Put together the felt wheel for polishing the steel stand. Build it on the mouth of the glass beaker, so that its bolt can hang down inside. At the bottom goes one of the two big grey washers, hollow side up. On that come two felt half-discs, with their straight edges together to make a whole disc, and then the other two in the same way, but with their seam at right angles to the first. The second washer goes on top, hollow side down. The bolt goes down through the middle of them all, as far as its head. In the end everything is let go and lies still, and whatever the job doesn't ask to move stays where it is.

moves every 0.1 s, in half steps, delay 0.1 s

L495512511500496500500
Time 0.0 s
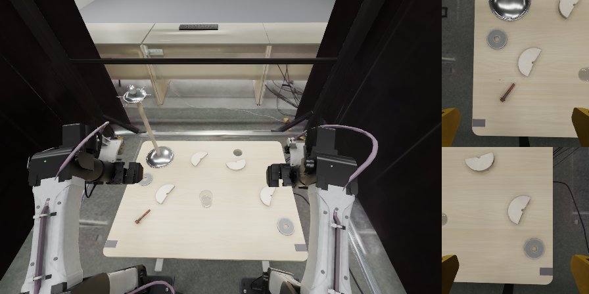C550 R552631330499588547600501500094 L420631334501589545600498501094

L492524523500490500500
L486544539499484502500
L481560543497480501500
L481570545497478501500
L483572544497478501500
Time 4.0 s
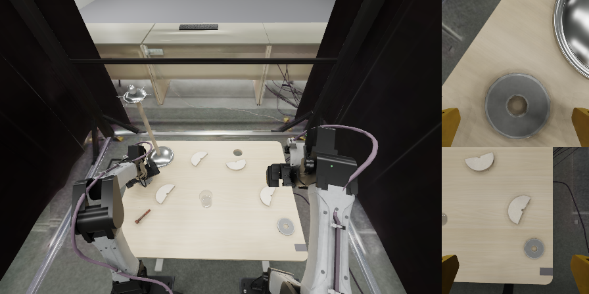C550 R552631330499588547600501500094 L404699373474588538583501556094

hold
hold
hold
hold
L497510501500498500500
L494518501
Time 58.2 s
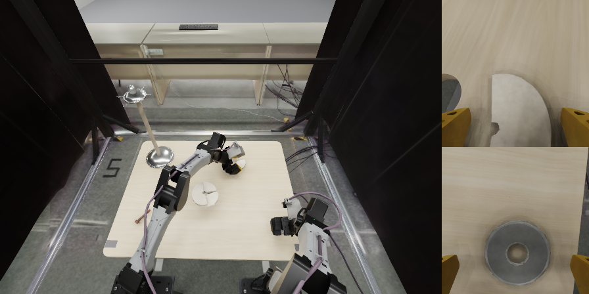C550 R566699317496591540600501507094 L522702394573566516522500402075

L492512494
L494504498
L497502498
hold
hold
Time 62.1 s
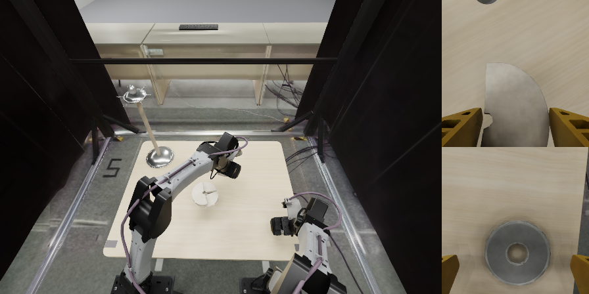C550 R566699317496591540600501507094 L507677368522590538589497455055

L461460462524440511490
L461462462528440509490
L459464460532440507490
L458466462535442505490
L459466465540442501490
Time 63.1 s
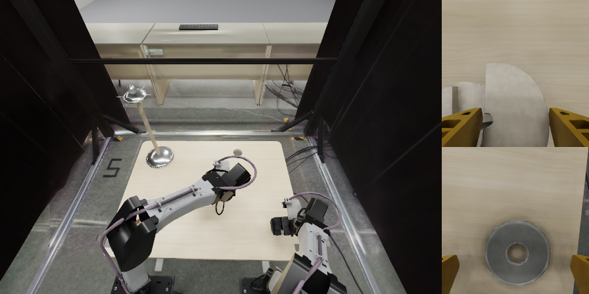C550 R566699317496591540600501507094 L496675349489578561599507509055

L480470487530474498490
L484474494528478497490
L486478495526482498490
L488482497523486498490
L489482498523488498490
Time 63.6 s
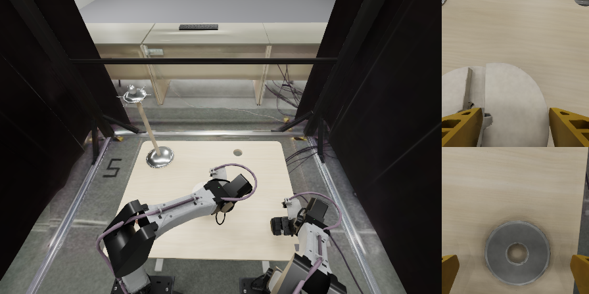C550 R566699317496591540600501507094 L494677346483573566598506519055

L491480496523488498490
L491476499520490499490
L496472502520494499490
L497470505517494500490
L498470503516496501490
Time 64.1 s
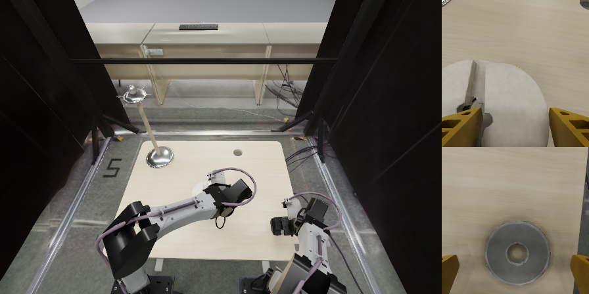C550 R566699317496591540600501507094 L493678345481571568597504523055

L498470503514496500490
L498470503513498502490
L498476503512498501490
L497484505509498501490
L498492503
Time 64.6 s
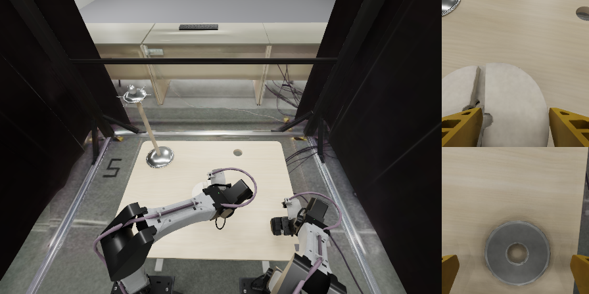C550 R566699317496591540600501507094 L493675345480567572597502525055

hold
hold
hold
hold
R501510498 L490508508
R504518498 L481512514
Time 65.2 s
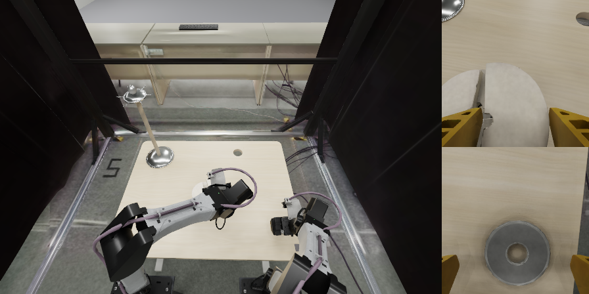C550 R566699317497591541600500507094 L492675345480565573597502525055

R502524494 L473514515
R496528488495500504500 L476512515
R492532483494500506500 L483512510
R489538481494500506500 L491512506
R487542479493500507500 L492514504
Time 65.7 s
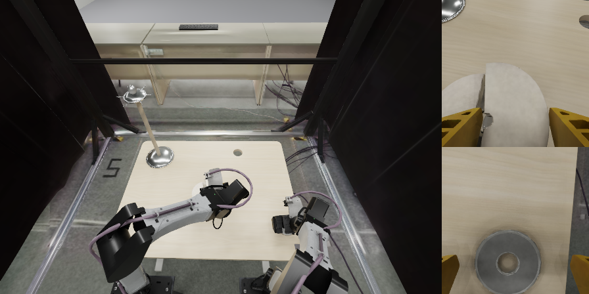C550 R568700319499590543600498507094 L490676347480564574597502525055

R486542478491500506500 L492514504
R486540478493500507500 L492516504
R486532478494500506500 L491512503
R486528478493500507500 L488512504
R486524481494500506500 L489508505
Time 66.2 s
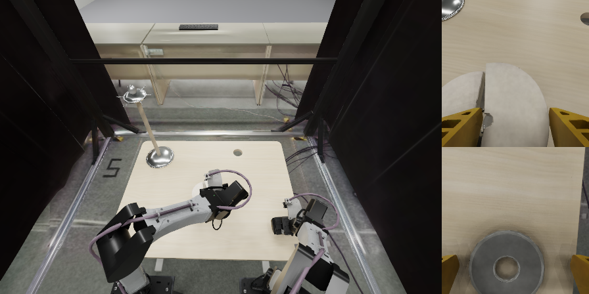C550 R568703319498590543600499507094 L489678346480565574597502525055

R486522481494500506500 L492506504
R486522481494500506500 L495504504
R486522481494500506500 L495504504
R488516485495500504500 L495504504
R494510491 L495504504
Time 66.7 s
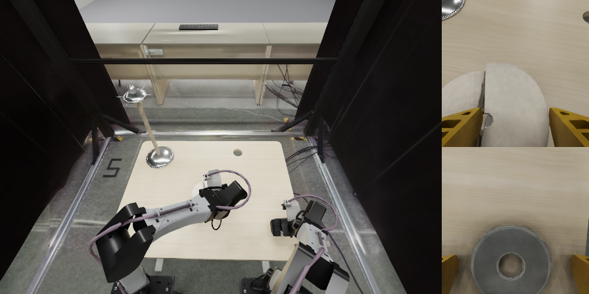C550 R567705317497591541600500507094 L488678347480565573597502525055

R498504496 L498502503
hold
hold
hold
hold
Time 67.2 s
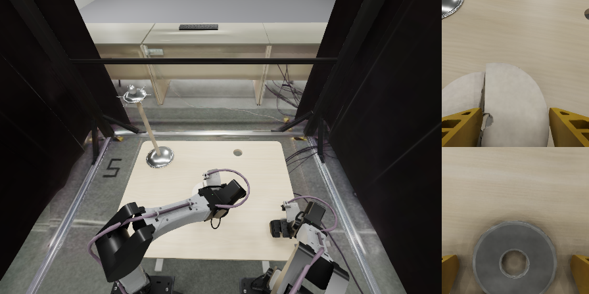C550 R566706317497591540600501506094 L488679347480566572597503524055

R500500500500500500460 L500500500500500500522
R500500500499500502460 L500500500500500500522
R500500500500500500460 L500500500500500500518
R500500500500500500460
R500500500500500500460
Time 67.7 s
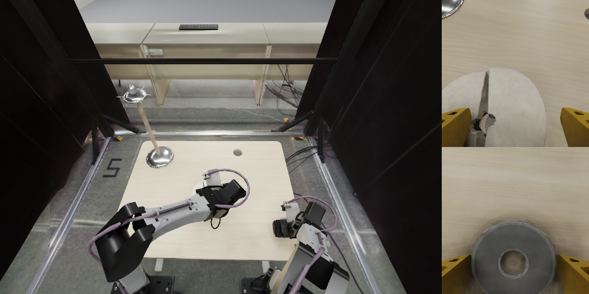C550 R566706317497591540600501506070 L488679347480566572597503524075

R500500500500500500460
R500486500505500496490 L500486500502500497500
R500472500512500493490 L500470500504500493500
R501450503522500486490 L500452500508500491500
R502434504528498480490 L502442501511500488500
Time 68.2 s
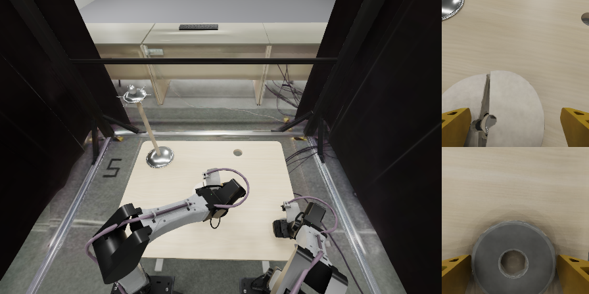C550 R567703317500589545600497506070 L488675347483565574597499524075

R496442502519496486490 L486452495502490487467
R492456502509496494490 L471466493495482487467
R476468508502490501490 L461480493490472476484
R466462518503486499490 L458486494489466466500
R457452531506480499490 L455490489490460462500
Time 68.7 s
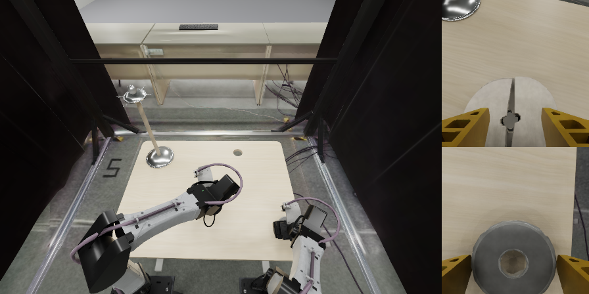C550 R564697315502587549599493508070 L481670345479569570594496533043

R452446535507480497490 L456492487490458462500
R448446535506480499490 L457498485488458461500
R449448533506482499490 L456502487488456461500
R450448531504484498490 L455504484489456463500
R450450531504486498490 L455508481487456465500
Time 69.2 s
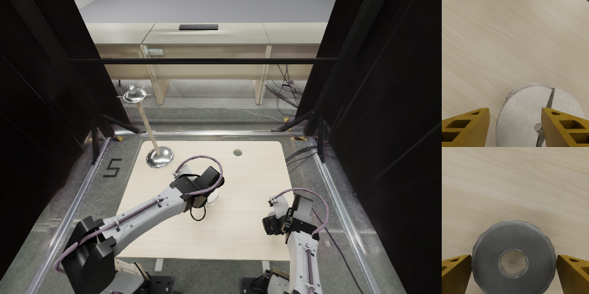C550 R553692319492588547596495526070 L468670342476578557579482558043

R450450531504486498490 L454510479487456465500
R451452530504486498490 L452514478486456467500
R448454527501486498490 L452518475486458467500
R447456529501486498490 L452522475485458468500
R447456529501486498490 L453524473484458467500
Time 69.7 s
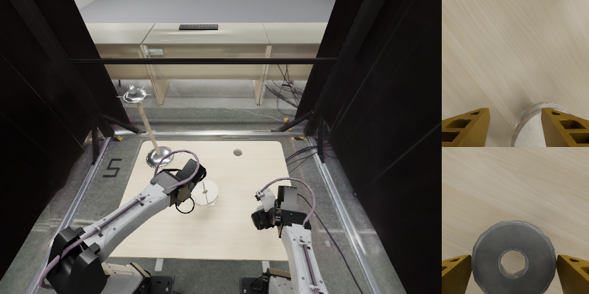C550 R540686324484588544591496541070 L457670339478586546554472579043

R447456529501484498490 L456526473484458467500
R446456526501484498490 L459528472485458468500
R445456528501484498490 L460528473485458468500
R443456527503484499490 L460530473485458468500
R442456529503484499490 L460532473485458468500
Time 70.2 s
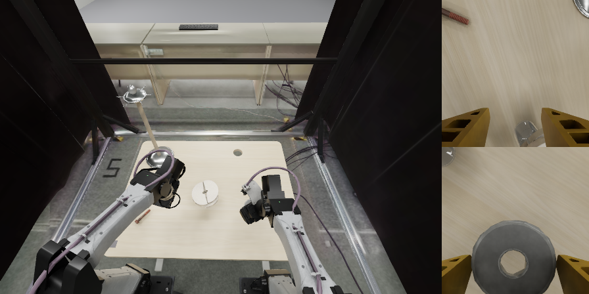C550 R527680328477589539583498556070 L444673335484593534520469593043

R442458526501484498490 L463534473486458467500
R441460527501484498490 L466534475486458467500
R439464526501484498490 L468534476489458466500
R439466526501482498490 L470532480489458466500
R437470525501482498490 L472532481492458466500
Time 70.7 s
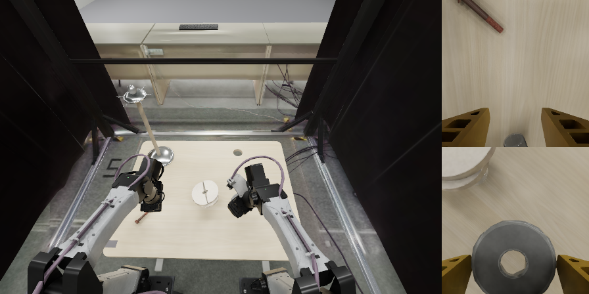C550 R515676332471590532574499567070 L433678331493596525486474596043

R434472526503482499490 L471530483492458466500
R433478525501482498490 L472530481492458466500
R433480525501480498490 L472530484495458465500
R433482525501480498490 L474530485495460465500
R431482524503480499490 L475530483495460465500
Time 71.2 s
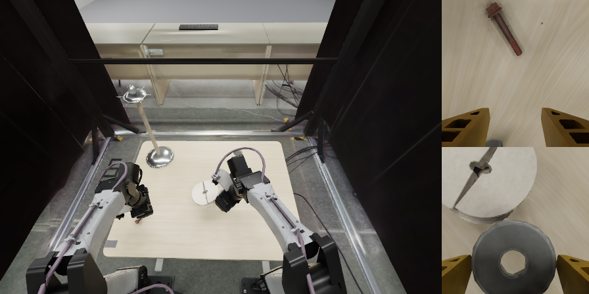C550 R503675336468591526565501576070 L424682328502597523457480588043

R431482521503478499490 L476530486495460465500
R433484520502478501490 L477534487495460465500
R452484514502484501490 L491528492495472472500
R459486511502486501490 L495534489493476471500
R461484508502486501490 L494534491495476472500
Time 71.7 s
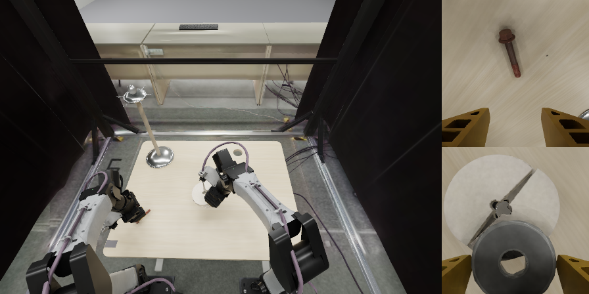C550 R493676340467592521556501583070 L416686325512596526433488573043

R460486509503486502490 L492536490493476474500
R468486505503490502490 L500530493494482477500
R473486504503492502490 L505528496493486481500
R475484505503492502490 L508530496495490482500
R475486505503494502490 L506532494494490484500
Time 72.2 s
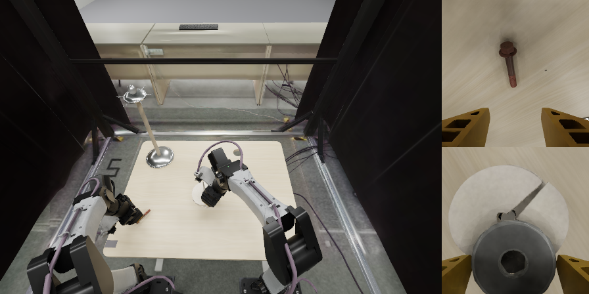C550 R489677341467592519552501585070 L413690325516595528424494565043

R476488503502494504490 L507532493492490483500
R478488504504494505490 L506530494494490484500
R478486504504494505490 L506530494493492486500
R479486505505494503490 L511524495493494486500
R481486504505494503490 L513520495493496488500
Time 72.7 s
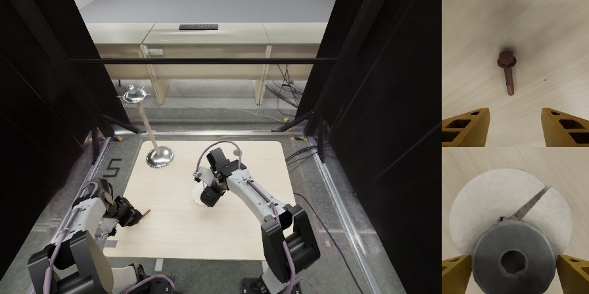C550 R489678341466592518551502586070 L412693324518594528421497562043

R481484504505494503490 L512516496495496489500
R481484504505496503490 L512516496495496489500
R481484504505496503490 L512514496495496489500
R484486506 L512514496495496489500
R491488506 L509512497494498491500
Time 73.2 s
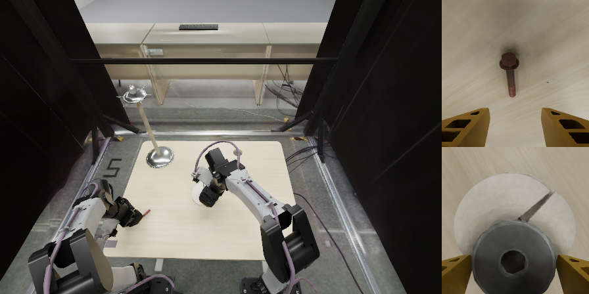C550 R487677341466592518550501587070 L412693324519594528421498561043

R495494504 L507508497496498495500
L503504499
hold
hold
hold
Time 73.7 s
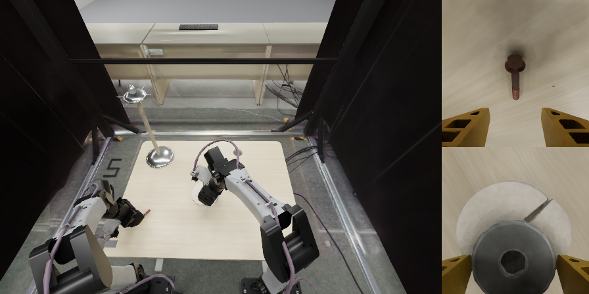C550 R486676341465592519549501587070 L413695324522594526420502560043

hold
R482506509 L494510491
R464512517 L488520482
R471512514 L487518484
R489514505 L485518483
R502510504 L482518483502506501500
R505508503 L487516484502506501500
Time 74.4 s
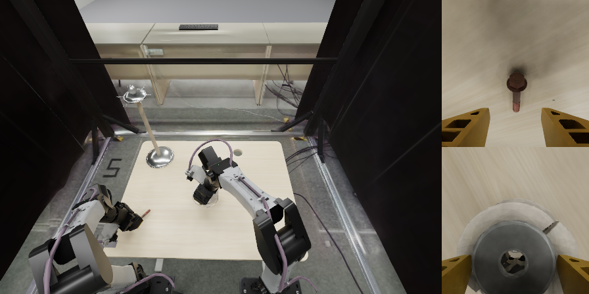C550 R481677344464591519548501588070 L411698320522594526419503558043

R506512499 L493520493502506501500
R507514497 L497520501503506502500
R508516496497504498490 L500522500
R508518496495504497490 L501518498
R509518494495504497490 L500512500
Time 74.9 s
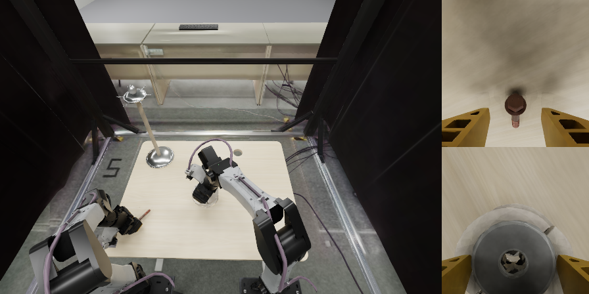C550 R480677344463591520548500588070 L410703319522594526419503559043

R509518494495504497490 L500512500
R509514494495504497490 L499514502
R509514494497504498490 L500516500
R509514494 L500512500
R509514494 L500506500
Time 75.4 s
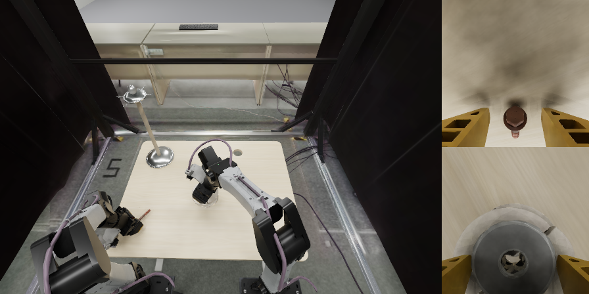C550 R481679344463591519548501588070 L410705319522594526419503559043

R508508496 L500502500
R506502499
R504500501
R504500501
R503498502
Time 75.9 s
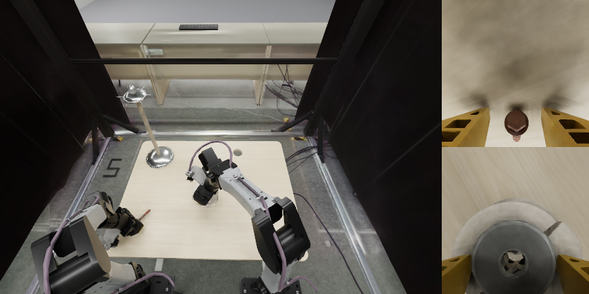C550 R481680343464592518549502587070 L410706319522594526420503560043

R503496502
R503496502
hold
hold
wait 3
R500496500501500498521 L500498500500500500460
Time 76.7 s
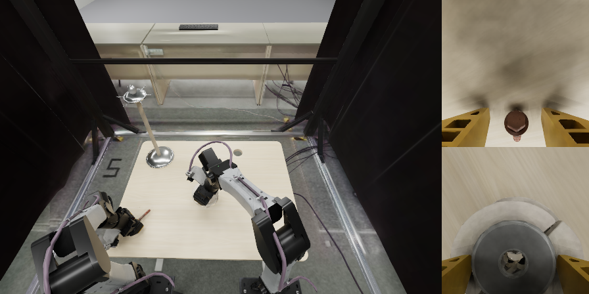C550 R481680343464592518549501587070 L410706319522594526420502560043

R500496500500500500521 L500498500500500500460
R500496500500500500518 L499498502500500500482
L499498502500500500482
R498496499 L499498502500500500482
R498496499
R497482501503500502500 L499484502505500503490
R497468501507500504500 L499470502512500508490
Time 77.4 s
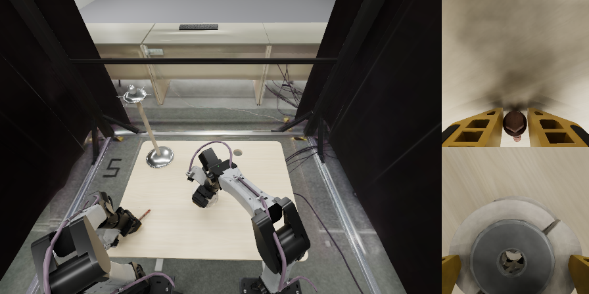C550 R482680343465592519549501587090 L410706319522594526420502560019

R498446503512500508500 L498448503520500513490
R497428505515500510500 L499438502525500517490
R498434503513500509500 L498436499520510516490
R499448504510502507500 L501440496513520516490
R507466500504504505500 L499442502512532518490
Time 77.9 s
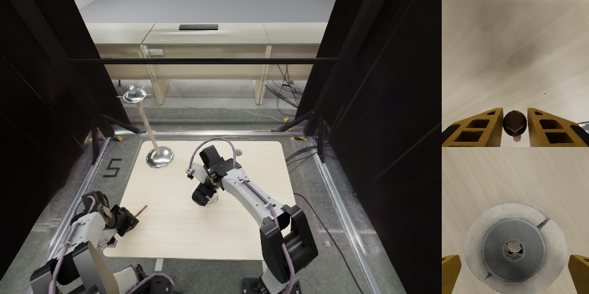C550 R482671343462589524549498587090 L411696318516592536423489563019

R512476496501508506500 L491432513518540524490
R517480492498512506500 L488426521521546529490
R524484490498514506500 L492428519523548530490
R533496484494516506500 L499432519523550530490
R535504480492518504500 L505434521521550529490
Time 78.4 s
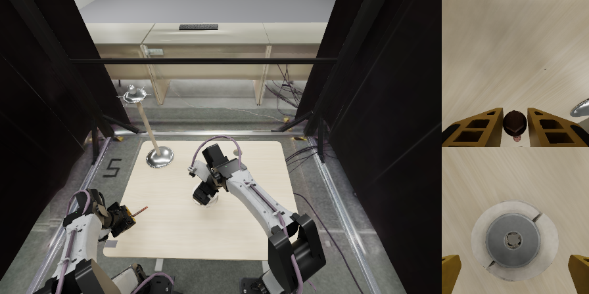C550 R485667341461588527554498584090 L411686318514591539444475579019

R536506479491518506500 L513436523520550531490
R535504477491518506500 L522438525522550532490
R535502477491518506500 L528442523522550532490
R533502476490518508500 L529444522522548532490
R533504476490518508500 L530446523520548531490
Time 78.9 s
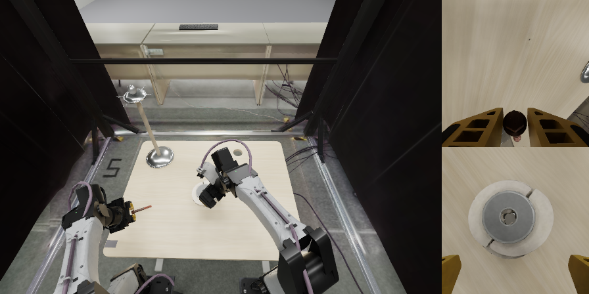C550 R492666338462588529563501578090 L416678321513588546475459588019

R531506475490518508500 L530448523522546532490
R530506474490516508500 L532448524521546533490
R528506476491516510500 L534448525523546535490
R530504477491516510500 L535448526524544533490
R528504476491516510500 L534446528525544534490
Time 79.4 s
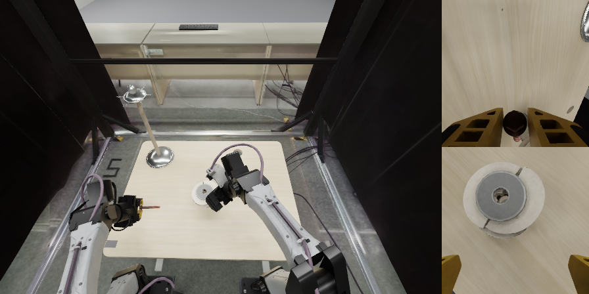C550 R499666334463587531571505570090 L425673323516585550510449585019

R528504476491516510500 L535444531527542535490
R527506475489516509500 L535444531528542533490
R528506476490516508500 L536444529528540533490
R528506476492516509500 L536442529528540533490
R528506476492516509500 L536440529531540533490
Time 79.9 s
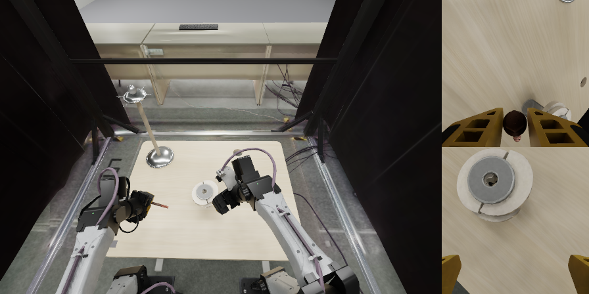C550 R505665331463587533577509563090 L433668327518582554540444573019

R527508475491516510500 L536440529531540533490
R527508475491516510500 L539440528532540531490
R527508475491516510500 L540440530534540532490
R526506476491516510500 L541442528534538532490
R526506476491514510500 L543442526534538532490
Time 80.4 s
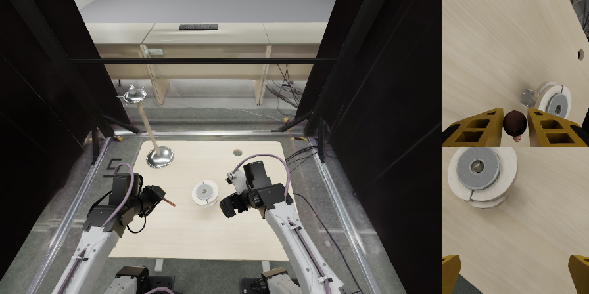C550 R513664326464586536584513553090 L444663331522576561569444546019

R526508476491514510500 L541444528535538531490
R526508476491514510500 L543448529535538531490
R525508478491514510500 L546454529535538531490
R522506478492514512500 L549460528535536531490
R521508480492512512500 L549468528535536531490
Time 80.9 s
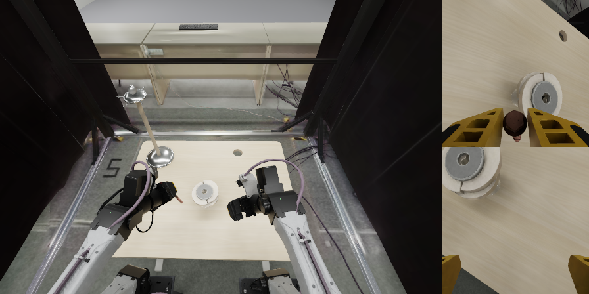C550 R519664323465586537588517544090 L453657335527569567585450517019

R518508481492512512500 L550478526532536531490
R514508483493510510500 L550490522531534533490
R512508482493508510500 L551498520528534533490
R508508484494506508500 L551502517528534533490
R505508489494504508500 L551504520531534533490
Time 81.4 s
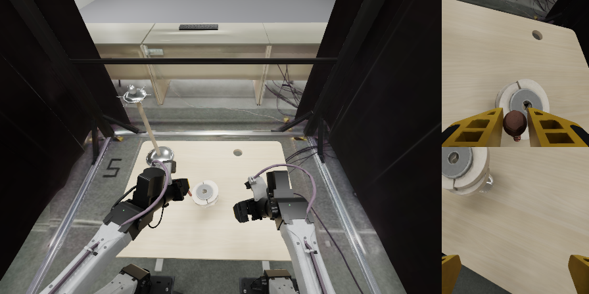C550 R525663320465585539591521535090 L466653341536558573592465482019

R501510491493502507500 L553506519531534533490
R501510491494502506500 L554510517531532533490
R498510492494500506500 L535508512522522525490
R500508493496502507500 L530510508520518523490
R500510493496502507500 L529506510521516519490
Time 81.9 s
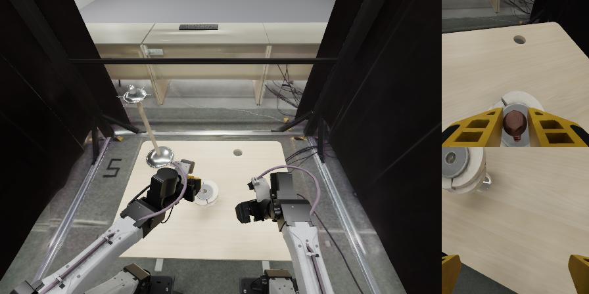C550 R526663319465585539592523533090 L476654345543551574590483459019

R498510492496500507500 L532508510519518518490
R497510493494500506500 L524510507515514517490
R497510493494500506500 L518512505513510513490
R497508493495500504500 L518512502510508509490
R499508494497500505500 L515516503509506508490
